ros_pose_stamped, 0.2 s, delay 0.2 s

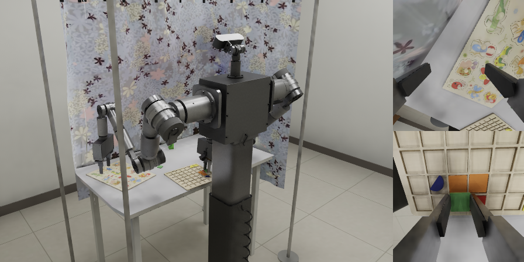R 226 -43 31, 1 12 -99, 100 -6 0, 23. L 467 428 100, 3 2 -100, 65 -76 0, 80. Camera -1029 1088 868, 72 -61 -34, -64 -76 0
right_pose: {position: {x: 0.2261, y: -0.0435, z: 0.0309}, orientation: {x: -0.726, y: -0.685, z: -0.044, w: 0.042}}
right_gripper: {position: 0.0231}
left_pose: {position: {x: 0.4668, y: 0.4280, z: 0.0996}, orientation: {x: -0.938, y: -0.346, z: -0.016, w: 0.006}}
left_gripper: {position: 0.0800}

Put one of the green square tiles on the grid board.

right_pose: {position: {x: 0.2240, y: -0.0526, z: 0.0209}, orientation: {x: -0.726, y: -0.685, z: -0.043, w: 0.042}}
right_gripper: {position: 0.0129}
left_pose: {position: {x: 0.4668, y: 0.4280, z: 0.0995}, orientation: {x: -0.938, y: -0.346, z: -0.016, w: 0.006}}
